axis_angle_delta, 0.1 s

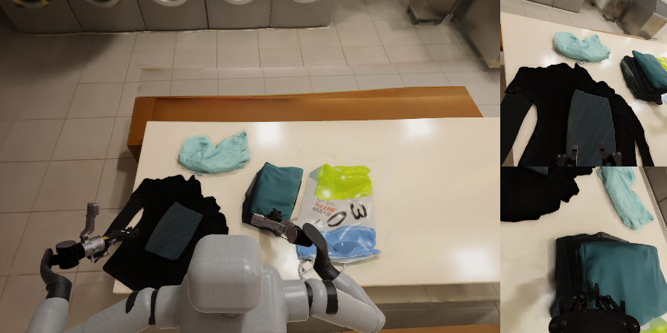R 373 -153 145, 60 36 -71, 79 -36 49, 10. L 326 416 187, 53 -55 -65, -38 -84 40, 35. Camera -90 -41 1351, 51 -3 -86, -5 -100 0

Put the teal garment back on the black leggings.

right position: -0.5 0.2 -1.0; rotation: 0.20 0.98 0.09 0.7; gripper: 0.0
left gripper: 3.6
